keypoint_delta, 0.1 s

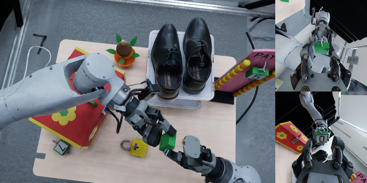R 101 614 -3, -83 -41 38, 52 -81 27, 68. L 74 611 31, 75 32 -58, 55 -79 28, 46. Camera 943, 0 97 24, 100 0 0

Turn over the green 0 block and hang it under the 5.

R493496503498503499503496501 L500500500492511496508489504
